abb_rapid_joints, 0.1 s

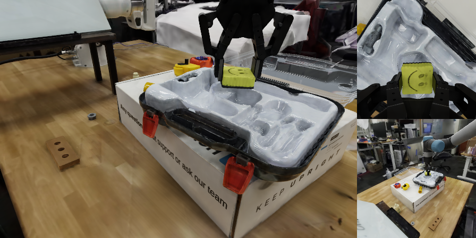R joints -215 -70 99 -119 -90 -71, 557 -221 202, 0 0 -100, 59 -81 0, 46. Camera 208 -388 331, 66 56 -51, 64 -77 -1
MoveAbsJ [-214.6,-70.4,99.4,-118.8,-89.8,-71.0], vmax, fine, tool0;
g_MoveTo 45.8;

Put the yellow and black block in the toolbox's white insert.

MoveAbsJ [-215.4,-70.2,98.9,-118.5,-89.9,-71.6], vmax, fine, tool0;
g_MoveTo 5.7;
